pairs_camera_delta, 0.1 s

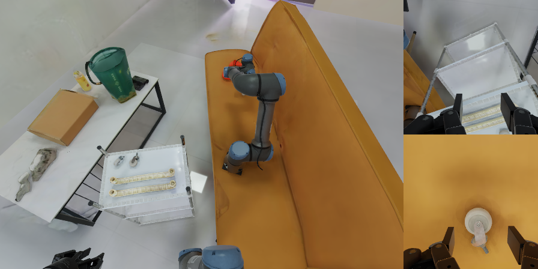R 362 -388 1606, 10 53 84, 8 -85 52, 62. L -350 391 611, 9 21 97, -96 -23 14, 45. Camera 1231, 0 -52 -85

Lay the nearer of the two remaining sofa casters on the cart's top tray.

R: position x=+3 y=+2 z=+1 rotation rx=-0.1 ry=+0.2 rz=+0.2 | L: rotation rx=+0.0 ry=+0.0 rz=-0.1 grip=-1
